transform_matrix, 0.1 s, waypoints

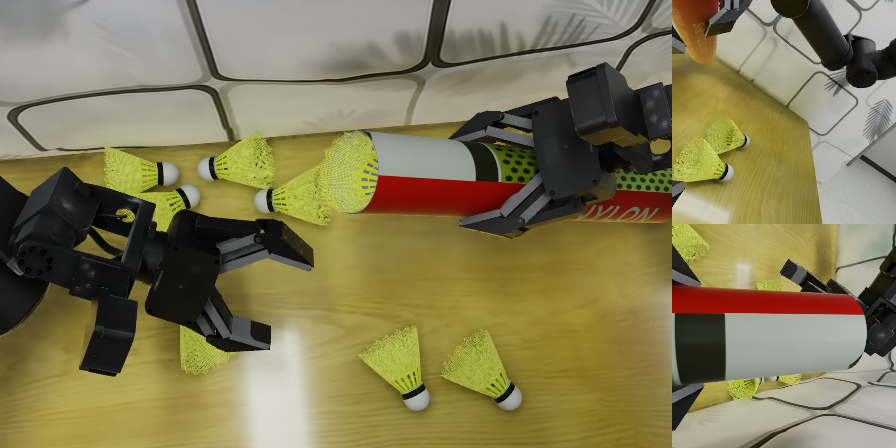R 390 -115 180, 3 84 -54, 100 2 8, 66. L 309 49 153, -32 -88 -35, -53 47 -70, 88. Camera 152 27 844, 31 -4 -95, -11 -99 0
right matrix: -0.078 0.997 0.027 0.390 0.537 0.019 0.844 -0.115 0.840 0.080 -0.536 0.180; gripper: 0.066
left matrix: -0.784 -0.533 -0.318 0.309 0.035 0.474 -0.880 0.049 0.620 -0.701 -0.353 0.153; gripper: 0.088

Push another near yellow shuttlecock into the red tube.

right matrix: -0.078 0.997 0.027 0.390 0.537 0.019 0.843 -0.115 0.840 0.080 -0.537 0.180; gripper: 0.025
left matrix: -0.831 -0.472 -0.295 0.302 -0.003 0.534 -0.846 0.039 0.556 -0.702 -0.445 0.143
